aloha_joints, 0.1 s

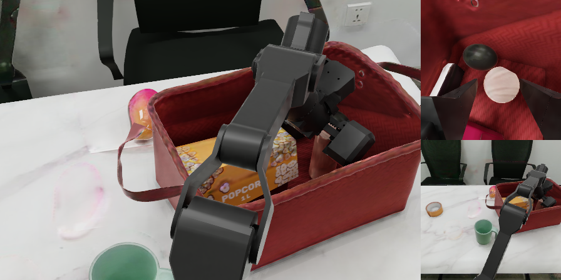R joints -51 140 127 -46 19 26, 329 -496 94, 6 -58 -81, -99 -12 2, 60. Camera -120 -7 720, 61 -37 -71, -52 -85 0
[-0.893, 2.444, 2.210, -0.798, 0.325, 0.457, 0.69]

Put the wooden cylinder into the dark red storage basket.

[-0.892, 2.438, 2.240, -0.833, 0.325, 0.457, 0.70]
